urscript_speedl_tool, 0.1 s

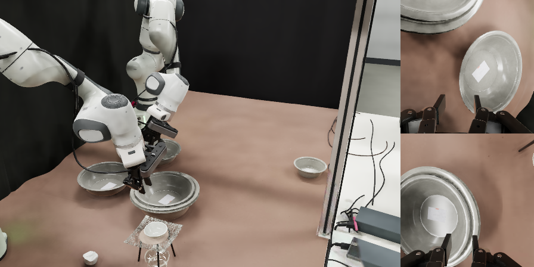R -183 698 1066, 14 96 26, -47 29 -83, 31. L -246 738 1363, -51 83 -22, -77 -55 -31, 44. Camera 860, 0 43 90, 100 0 0

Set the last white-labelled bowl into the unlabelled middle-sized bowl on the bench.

speedl(in_tool([0.000, 0.000, 0.000, 0.00, 0.00, 0.00]), a=5) # right
rq_move(165) # right
speedl(in_tool([0.000, 0.000, 0.000, 0.00, 0.00, 0.00]), a=5) # left
rq_move(127) # left
